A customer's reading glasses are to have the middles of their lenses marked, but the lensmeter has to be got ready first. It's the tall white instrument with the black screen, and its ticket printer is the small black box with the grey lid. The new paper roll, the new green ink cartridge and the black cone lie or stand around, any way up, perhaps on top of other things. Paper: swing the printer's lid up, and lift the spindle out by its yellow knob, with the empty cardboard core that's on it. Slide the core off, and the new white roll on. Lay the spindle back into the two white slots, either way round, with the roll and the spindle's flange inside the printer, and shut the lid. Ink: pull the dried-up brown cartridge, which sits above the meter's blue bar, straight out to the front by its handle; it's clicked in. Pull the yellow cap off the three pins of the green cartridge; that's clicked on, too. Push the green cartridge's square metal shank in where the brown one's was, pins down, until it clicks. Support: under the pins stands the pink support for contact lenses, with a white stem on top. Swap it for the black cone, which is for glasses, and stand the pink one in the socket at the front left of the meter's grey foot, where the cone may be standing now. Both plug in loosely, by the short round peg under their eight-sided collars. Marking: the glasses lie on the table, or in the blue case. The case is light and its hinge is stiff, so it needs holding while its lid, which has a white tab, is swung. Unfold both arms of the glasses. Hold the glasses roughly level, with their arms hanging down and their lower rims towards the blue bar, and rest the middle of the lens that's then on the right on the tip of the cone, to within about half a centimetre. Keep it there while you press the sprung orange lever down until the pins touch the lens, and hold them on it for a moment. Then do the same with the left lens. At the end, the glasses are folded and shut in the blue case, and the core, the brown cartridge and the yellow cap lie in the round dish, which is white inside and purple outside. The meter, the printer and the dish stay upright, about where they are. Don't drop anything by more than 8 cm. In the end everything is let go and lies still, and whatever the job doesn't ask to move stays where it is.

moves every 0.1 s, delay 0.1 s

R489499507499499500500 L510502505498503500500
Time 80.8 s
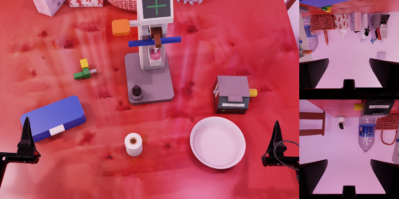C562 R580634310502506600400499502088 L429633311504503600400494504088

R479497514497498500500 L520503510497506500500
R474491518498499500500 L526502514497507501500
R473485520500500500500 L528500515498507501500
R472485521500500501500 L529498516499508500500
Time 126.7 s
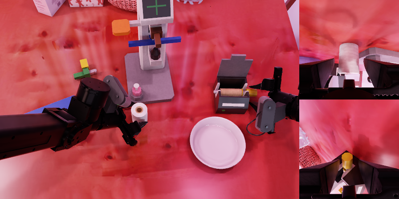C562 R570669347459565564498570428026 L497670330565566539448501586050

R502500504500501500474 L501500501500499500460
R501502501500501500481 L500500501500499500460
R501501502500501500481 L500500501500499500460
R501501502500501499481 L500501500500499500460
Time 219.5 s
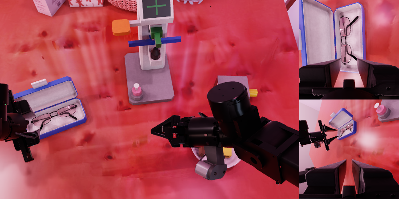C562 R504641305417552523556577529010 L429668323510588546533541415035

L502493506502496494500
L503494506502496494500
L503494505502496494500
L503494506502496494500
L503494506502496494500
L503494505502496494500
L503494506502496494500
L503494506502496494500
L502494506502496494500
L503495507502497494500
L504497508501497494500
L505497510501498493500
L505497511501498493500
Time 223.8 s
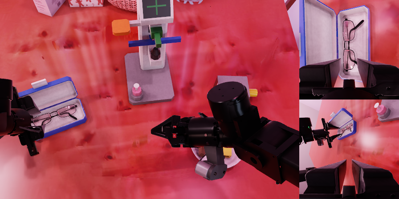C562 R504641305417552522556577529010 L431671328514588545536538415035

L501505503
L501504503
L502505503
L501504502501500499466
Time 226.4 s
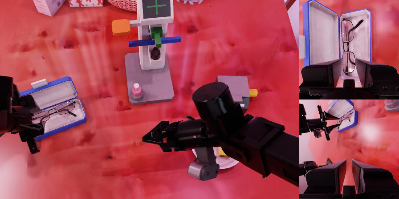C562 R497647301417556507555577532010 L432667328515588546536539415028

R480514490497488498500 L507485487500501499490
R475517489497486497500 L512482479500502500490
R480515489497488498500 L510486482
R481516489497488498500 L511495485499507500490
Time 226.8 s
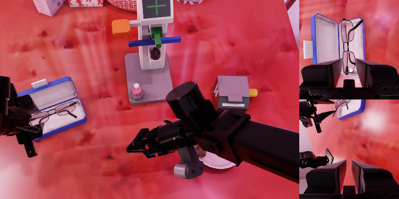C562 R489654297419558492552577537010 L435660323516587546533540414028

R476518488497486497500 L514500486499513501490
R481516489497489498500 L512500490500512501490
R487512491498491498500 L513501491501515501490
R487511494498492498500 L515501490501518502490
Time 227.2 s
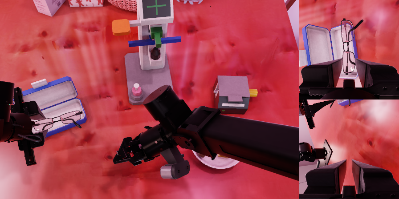C562 R483659294423560479549577541010 L439661319519588543520540410028

R491508495498494499500 L519501489501522502490
R497504497499497500500 L519502488501522502490
L519502488501522502490
L519501488501522502490
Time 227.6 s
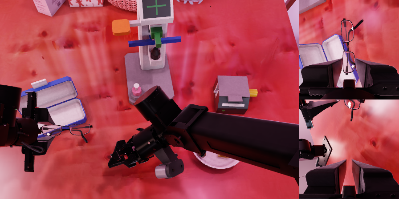C562 R481661292424560474547578542010 L446661314527589538493541409028

L518501489502522502490
L518502489502522503490
L518502488501522503490
L518502488501522502490
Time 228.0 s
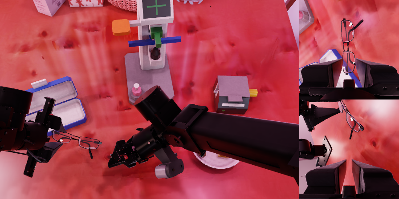C562 R481661292424560474547578542010 L452662310532589531467541415028

L518501489501522502490
L519500490502522502490
L519500490502522502490
L519500489501522502490
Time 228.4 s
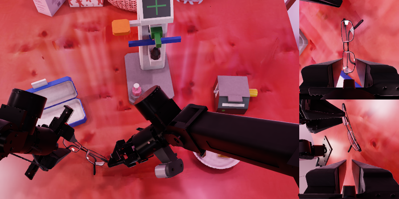C562 R480661293424560474547578542010 L458664306536591522443540428028

L518500489501521502490
L518500490501521501490
L512499494501514500490
L510499495501512500490
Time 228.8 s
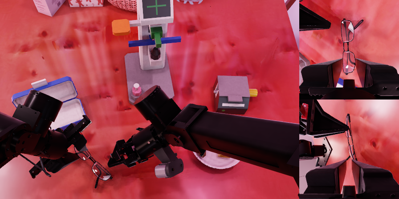C562 R480661293424560474547578542010 L464664302537592513426538445028

L511499495501512500490
L511500494501512501490
L509499496501509500490
L507499497501507500490
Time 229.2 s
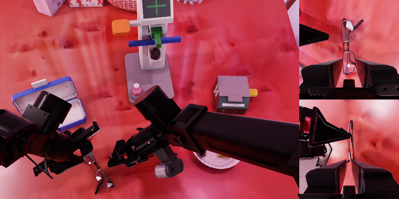C562 R480661293424560474547578542010 L467665299537592509418537456028

L508498497501508500490
L508498497501509500490
L508499496500509500490
L506499498500505500490
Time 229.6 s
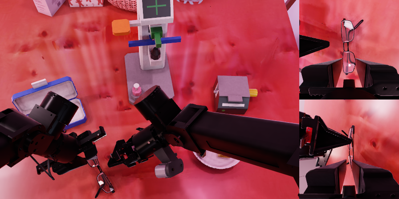C562 R480661293424560474547578542010 L469665298536593506414536465028

L504498499
L502498501
L501498501
L501498501
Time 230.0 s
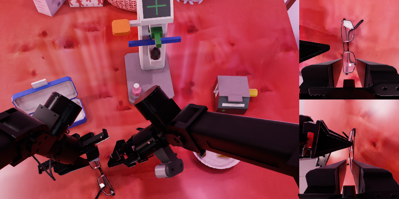C562 R480661293424560474547578542010 L470665298536593505413536467028

L501498501
L501498501
L502498501
L502498501
L501498501
L501499500
hold
R495504498502500498500
R492507497503501497500
R491509496504501496500
R494506500503502497500
R495504501503502498500
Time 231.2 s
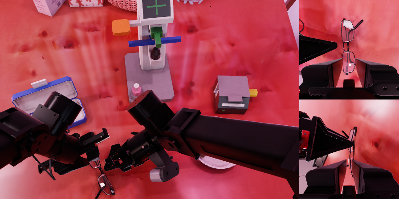C562 R478663291426563475549575545010 L470665298536593505413536467028

R494504501503502498500
R493505500503502498500
R496504500
R496504501
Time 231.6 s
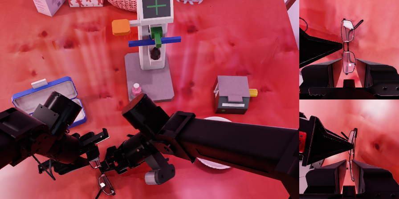C562 R476664290427565478551573547010 L470665298537593505413536467028

R495505500
R496505500
R497502501500501499490
R499501502500501500490
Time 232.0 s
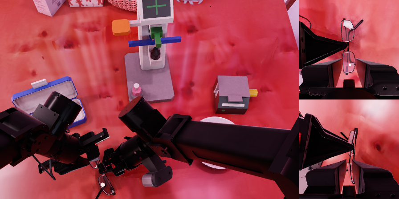C562 R475666290428566478551572546003 L470665298537593505413536466028

hold
hold
hold
hold
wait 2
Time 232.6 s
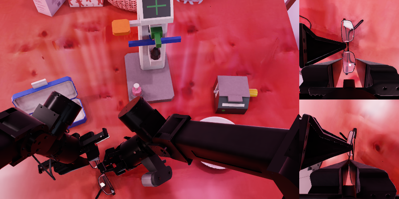C562 R475666290428565478551572546002 L470665298537593505413536466028

hold
hold
L501500500500500499514
L501500500500500499513
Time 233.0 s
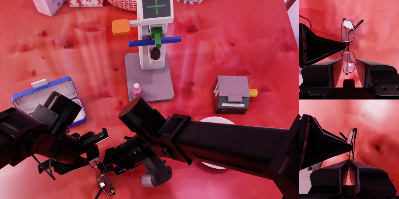C562 R475666290427565479551572546002 L470665298537593506413536466029

L501500500500500499511
R501501498 L498501499
R501501498 L497501499
R501501498 L498501499
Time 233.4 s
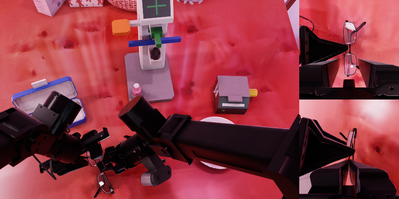C562 R475666291427565479551573546002 L471664298538592506414538467040

L498501499
L498501499
L497501499
L494493498
L492485498
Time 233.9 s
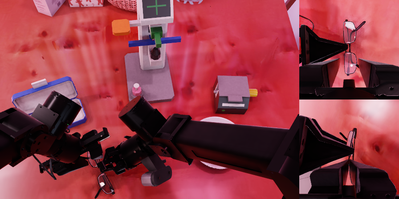C562 R475666291427565479552573546002 L470664298538592506414538466040

L493473498500501499500
L494465498500502496500
L496475497500502497500
R506492504500504503498 L506478498500504491500
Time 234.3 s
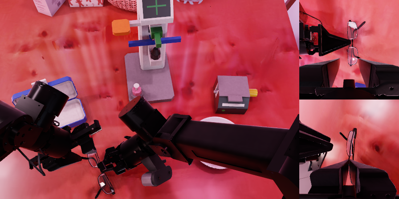C562 R475666291427565479551572546002 L468653298542591507415542467040

R512483507500508506498 L515474500501505485500
R518473512499513509498 L521466503503506480500
R521469515498515512498 L522465504503506479500
R522468516498516513498 L523465504503506479500
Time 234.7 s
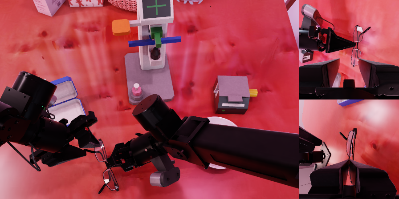C562 R481658293419558488550577539002 L475643298561579505425559472040

R522467515498516513498 L523464505504505478500
R522466515498516513498 L523463505504505478460
R523466516498516513498 L523462505503505478460
R523467516498516512498 L523462505503505478475
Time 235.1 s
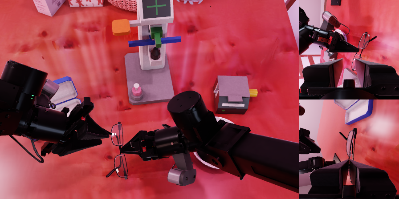C562 R490646298410544504544585529002 L483630300580560503442579478005

R523467516498516512498 L522463505503505478495
R524467516498517512498 L519467505503504480500
R525467517499518513498 L517471504503504483500
R521472515499516511498 L510483502502503490500
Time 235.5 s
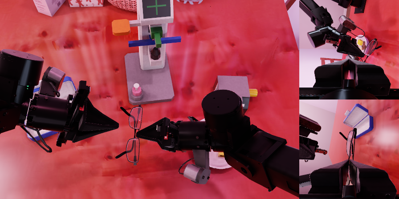C562 R498634303407531521535592520002 L490618301592538500462591482000

R516478513499512509498 L504492501501501496500
R513483511499510507498 L501498500
R511486509499508505498
R509489507500507504498
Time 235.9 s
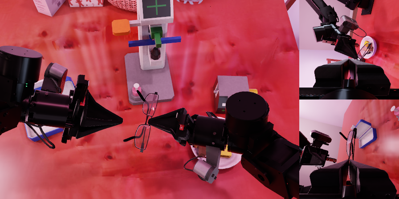C562 R503628306408523531529595515002 L490616301594535499465592482000

R508491506500506504498
R507492506500506503498
R507491507500506503498
R507492506500505503498
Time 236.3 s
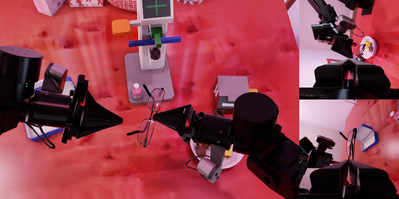C562 R504625307409520535527595514002 L490616301594535499465592483000

R507492506500505504498
R506493505500505503498
R504494504500504502498
R503497504500503501498
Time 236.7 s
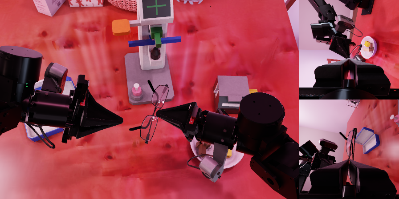C562 R506624308409518538525596513002 L490616301594535499465592483000

R502498503
R502498503
R502498503
R502497503
R502497503
R502497503
R502497503
R502497503
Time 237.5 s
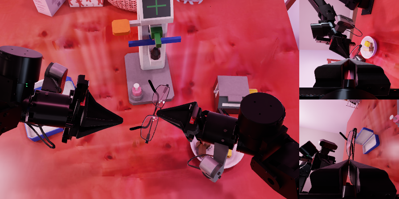C562 R506624308410519538525596512002 L490616301594535499465592483000

R502497503
R502498503
R501498502
R501497502
R501497502
R501498502
R501498502
R501497502
R501497502
R501498502
R501498502
R501497502 L509505500
R501497502 L517509500
R501497502 L518516502
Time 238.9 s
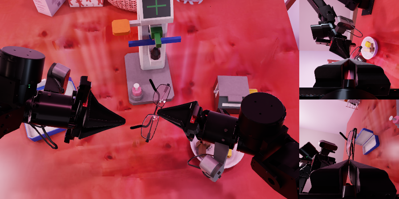C562 R506624308410519539525596512002 L494617301594535498466593485000

R501498502 L516519504498497501500
R501497502 L507523505498497501500
R501498501 L499525506
R501498501 L496529509
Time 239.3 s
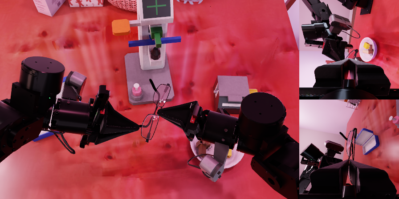C562 R506624308410518539525596512002 L497625301594535499465592483000

R501498501 L496531511
R501498501 L497532515
R500498502 L498532519
R500499502 L499521513
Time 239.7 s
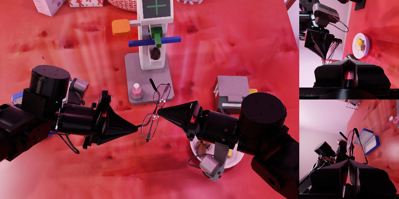C562 R506623308410518539525596512002 L496637307593536500465592482000

L501519516
R501498501 L503522522
R501498501 L502519519
R500498501 L504513522
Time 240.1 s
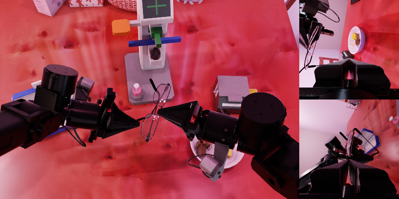C562 R506623309410518539525596512002 L497645313593536500464592481000

R500499501 L507513528
L504512522
L505509520
L507507525
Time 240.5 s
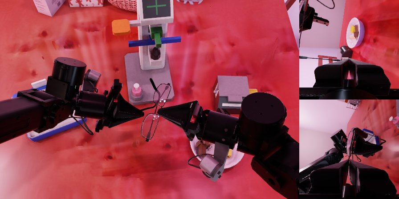C562 R506623309410518539525596512002 L500648322593536500465592483000

L507508526
L506506522
L503504511
L500504503
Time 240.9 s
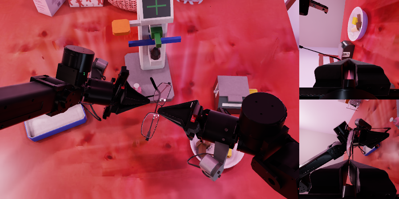C562 R506623309410518540524596512002 L503649330594535500465592484000

L489500498
L479495496
L481477492
L490463488
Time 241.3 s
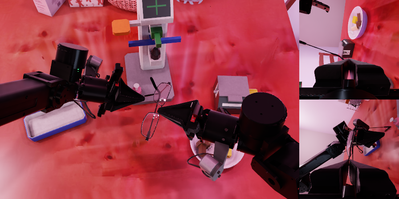C562 R506623309410518540524596512002 L497646330593536501465592483000

L499451486
L502447485
L503447484497500500500
L502449486496499501500
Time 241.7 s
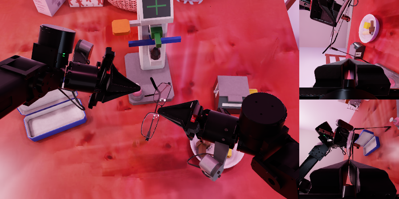C562 R506623309410518540524596512002 L498624325594534500466593486000

L508465490496499502500
L514481492496499502500
L518501497496499502500
L519511502497498501500
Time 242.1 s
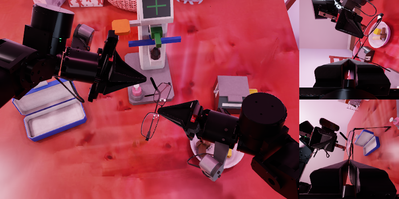C562 R506623309410518540524596512002 L503614322594535499466593484000

L511520508
L502527511
L497531512
L495532510
